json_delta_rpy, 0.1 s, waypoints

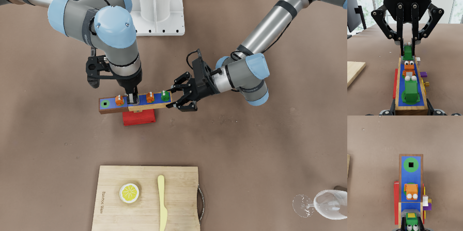R 494 -75 144, -1 1 -100, -100 -7 1, 22. L 484 37 98, 6 -86 -51, -100 -7 -1, 49. Camera 848 10 803, -39 5 -92, 5 100 4

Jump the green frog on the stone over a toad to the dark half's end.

{"right": {"position": {"x": -0.2, "y": -0.2, "z": 10.7}, "rotation": {"roll": 0.2, "pitch": 0.0, "yaw": -0.1}, "grip": 0.00}, "left": {"position": {"x": -0.1, "y": -0.1, "z": 0.0}, "rotation": {"roll": -0.6, "pitch": 0.0, "yaw": -0.1}, "grip": 0.10}}
